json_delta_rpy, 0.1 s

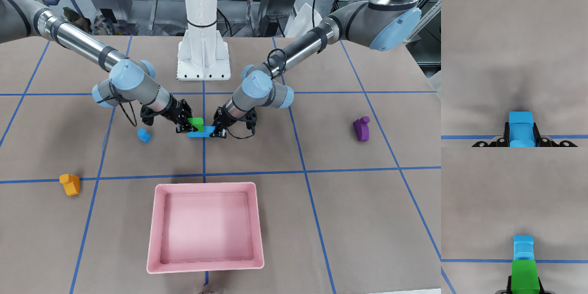R 422 -43 71, 0 52 -85, -100 2 0, 32. L 423 30 21, -1 -42 -91, 100 -2 0, 31. Camera 807 6 707, -41 7 -91, 6 100 5

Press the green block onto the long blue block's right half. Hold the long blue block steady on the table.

{"right": {"position": {"x": -0.8, "y": -1.0, "z": -0.5}, "rotation": {"roll": 0.1, "pitch": 0.0, "yaw": -0.2}, "grip": 0.00}, "left": {"grip": 0.00}}
